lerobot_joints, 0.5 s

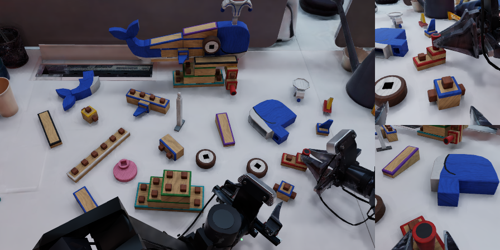R joints -18 118 50 40 -55 -25, 463 -300 52, 72 63 -29, 66 -75 -1, 26. L joints -57 133 68 57 -14 1, 350 -173 62, 71 -68 -18, -70 -72 -1, 72. Camera 6 2 707, 64 0 -77, 1 -100 1
{"right_j1.pos": -18.1, "right_j2.pos": 118.1, "right_j3.pos": 49.8, "right_j4.pos": 40.0, "right_j5.pos": -54.8, "right_j6.pos": -24.6, "right_grip.pos": 29, "left_j1.pos": -57.1, "left_j2.pos": 133.4, "left_j3.pos": 67.6, "left_j4.pos": 56.6, "left_j5.pos": -13.6, "left_j6.pos": 0.8, "left_grip.pos": 82}

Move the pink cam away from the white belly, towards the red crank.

{"right_j1.pos": -18.5, "right_j2.pos": 117.8, "right_j3.pos": 49.8, "right_j4.pos": 40.1, "right_j5.pos": -56.8, "right_j6.pos": -25.0, "right_grip.pos": 27, "left_j1.pos": -57.1, "left_j2.pos": 133.4, "left_j3.pos": 67.6, "left_j4.pos": 56.6, "left_j5.pos": -13.6, "left_j6.pos": 0.8, "left_grip.pos": 80}
